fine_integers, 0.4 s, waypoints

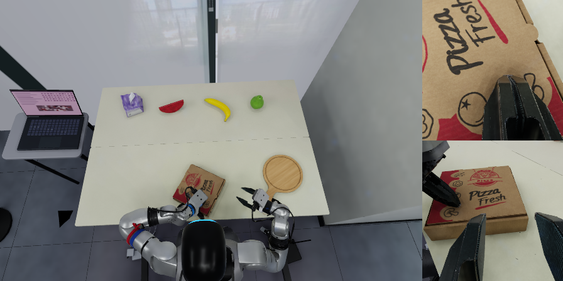R 216 -148 144, 56 79 -25, 81 -59 -2, 39. L 219 7 53, 44 -53 -72, -77 -64 1, 0. Camera 27 -24 1062, 43 -2 -90, -8 -100 -2
21648,-14751,14388,-18880,-9441,-14476,3899,21868,707,5302,24008,-11229,9610,0

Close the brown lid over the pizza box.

21649,-14750,14391,-18855,-9443,-14500,4026,21807,297,5497,23837,-11495,9686,0
